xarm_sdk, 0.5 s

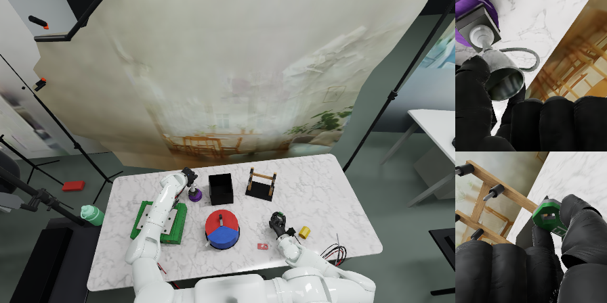R 416 -327 66, 73 -56 -39, -62 -79 -2, 27, tips 4 -117 200, 3 -157 198, -9 -122 125, 3 -126 100, 12 -120 79. L 638 184 172, 0 1 -100, 96 -28 0, 36, tips -25 116 220, -21 161 201, -22 124 120, -8 125 110, 5 126 101. Camera -46 -7 1296, 62 -4 -78, -10 -99 -3
right.set_servo_cartesian([416.1, -326.8, 65.9, -177.6, -67.3, -40.2])
right.set_gripper_position(232)
right.move_thumb(3.8, -117.2, 200.0)
right.move_index(2.7, -157.3, 198.2)
right.move_middle(-9.4, -121.7, 125.3)
right.move_ring(2.8, -126.1, 100.2)
right.move_little(11.7, -120.5, 79.1)
left.set_servo_cartesian([637.5, 184.5, 171.6, -179.8, -0.5, 73.5])
left.set_gripper_position(329)
left.move_thumb(-25.3, 116.1, 219.8)
left.move_index(-20.7, 161.1, 200.9)
left.move_middle(-22.1, 124.4, 120.2)
left.move_ring(-8.0, 125.4, 110.4)
left.move_little(4.6, 126.0, 101.5)

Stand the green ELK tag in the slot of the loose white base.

right.set_servo_cartesian([416.0, -326.8, 65.7, -177.5, -67.2, -40.3])
right.set_gripper_position(82)
right.move_thumb(3.3, -116.9, 200.2)
right.move_index(2.2, -158.1, 198.7)
left.set_servo_cartesian([637.6, 182.2, 171.6, -180.0, 0.0, 73.3])
left.set_gripper_position(0)
left.move_thumb(-25.3, 116.0, 219.8)
left.move_index(-20.8, 161.2, 201.0)
